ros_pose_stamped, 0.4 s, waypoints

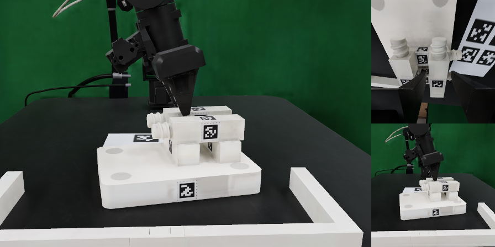R 422 4 98, 1 26 -97, -100 -8 -3, 41. Camera 1009 -67 230, -96 13 -26, 13 99 1
pose: {position: {x: 0.4218, y: 0.0041, z: 0.0982}, orientation: {x: -0.731, y: 0.670, z: 0.085, w: 0.098}}
gripper: {position: 0.0409}

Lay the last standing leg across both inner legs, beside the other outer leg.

pose: {position: {x: 0.3930, y: -0.0002, z: 0.1682}, orientation: {x: -0.748, y: 0.645, z: -0.064, w: 0.140}}
gripper: {position: 0.0858}
